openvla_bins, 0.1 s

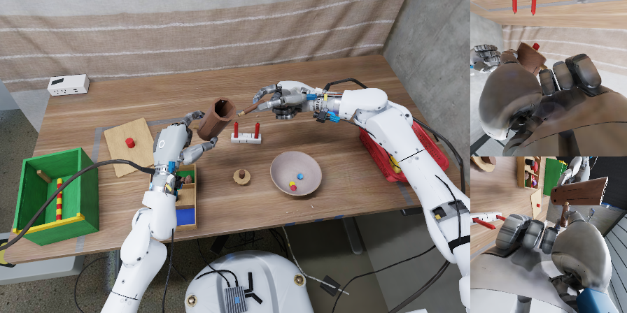R 60 -138 763, -87 47 -15, 36 41 -84, 11, tips -44 -152 230, -44 -170 230, -20 -142 134, 1 -143 131, 21 -149 124. L -74 -72 775, 56 -25 79, -48 -87 7, 57, tips -71 133 220, -73 204 221, -32 149 122, -11 150 120, 9 156 113. Camera 850, 0 -54 -84

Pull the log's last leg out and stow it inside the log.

124 126 125 138 132 127 0 128 128 128 128 128 128 128 128 128 128 128 128 128 128 128 117 129 133 124 122 128 38 128 128 128 128 128 128 128 128 128 128 128 128 128 128 128
